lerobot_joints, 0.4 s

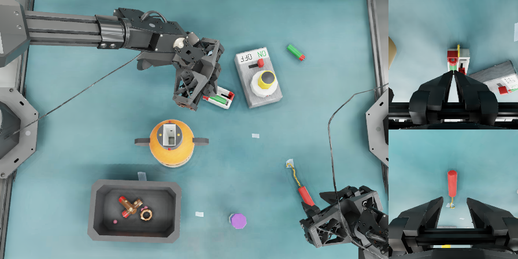R joints 50 3 40 155 -57 129, -159 -235 57, 28 19 -94, -44 89 5, 40. L joints 18 24 10 -25 40 -121, 90 -18 49, -18 -37 -91, 91 -42 -1, 0. Camera -151 35 781, 20 -2 -98, 0 -100 2
{"right_j1.pos": 50.0, "right_j2.pos": 2.9, "right_j3.pos": 39.6, "right_j4.pos": 155.1, "right_j5.pos": -57.0, "right_j6.pos": 129.2, "right_grip.pos": 59, "left_j1.pos": 18.2, "left_j2.pos": 23.6, "left_j3.pos": 9.6, "left_j4.pos": -24.7, "left_j5.pos": 40.3, "left_j6.pos": -120.6, "left_grip.pos": 0}

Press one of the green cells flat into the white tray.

{"right_j1.pos": 50.0, "right_j2.pos": 2.9, "right_j3.pos": 39.6, "right_j4.pos": 155.1, "right_j5.pos": -57.0, "right_j6.pos": 129.2, "right_grip.pos": 60, "left_j1.pos": 18.6, "left_j2.pos": 24.3, "left_j3.pos": 10.2, "left_j4.pos": -25.7, "left_j5.pos": 38.9, "left_j6.pos": -119.2, "left_grip.pos": 0}
